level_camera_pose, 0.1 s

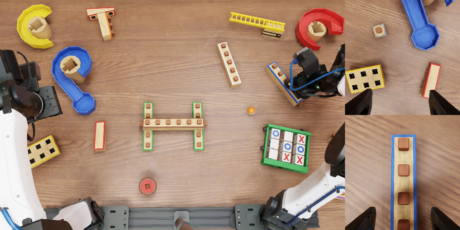R 399 838 387, -26 87 41, 85 1 53, 51. L -305 690 242, -8 95 30, 95 -1 31, 53. Camera 910, 2 95 31, 100 -2 0
R600710347474587541585501553051 L424672310492595530595499531053

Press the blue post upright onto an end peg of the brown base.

R599711348474587542585500553051 L424672310492595530595499531054
